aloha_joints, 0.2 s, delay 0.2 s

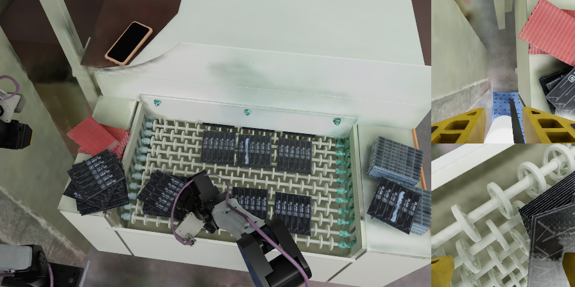R joints 40 91 45 -19 -10 -116, 241 -73 153, 21 40 -89, 32 83 45, 88. L joints 14 77 97 -83 6 12, 273 361 418, 44 1 -90, 0 -100 -1, 29. Camera -147 -201 1213, 51 8 -86, 15 -99 0
[0.239, 1.349, 1.687, -1.456, 0.098, 0.216, 0.31, 0.690, 1.584, 0.778, -0.327, -0.172, -2.033, 0.93]

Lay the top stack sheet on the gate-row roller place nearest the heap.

[0.239, 1.349, 1.687, -1.456, 0.098, 0.216, 0.31, 0.705, 1.572, 0.795, -0.251, -0.208, -1.974, 0.65]
